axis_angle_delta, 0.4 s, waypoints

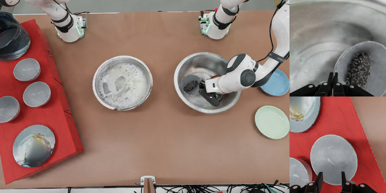R 606 -745 285, -1 35 -94, 2 -94 -35, 37. L 489 342 77, -20 -23 -95, -60 -74 30, 5. Camera 850 1 1046, -33 0 -95, 2 100 -1

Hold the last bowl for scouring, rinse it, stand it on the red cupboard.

right position: -3.7 13.3 1.8; rotation: 0.59 -0.11 -0.80 0.8; gripper: 3.6
left position: -0.2 -2.0 11.4; rotation: -0.42 0.07 0.90 2.4; gripper: 0.0
